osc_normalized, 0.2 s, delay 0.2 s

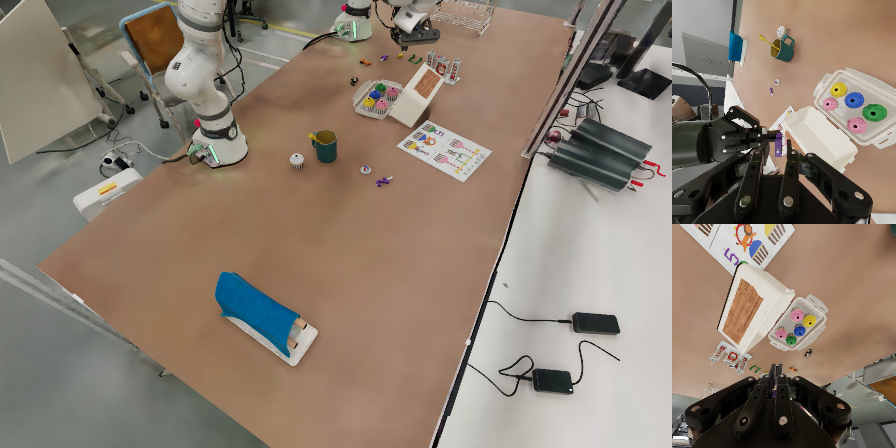R 454 -6 271, -30 40 -87, -80 -60 0, 7. L 428 30 299, 42 -59 -69, -42 55 -72, 30. Camera 861 -1148 858, -32 50 -81, 86 50 -3

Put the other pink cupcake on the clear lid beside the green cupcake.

[0.000, 0.000, 0.000, 0.000, 0.000, 0.000, 1.00, 0.000, 0.000, 0.000, 0.000, 0.000, 0.000, 1.00]
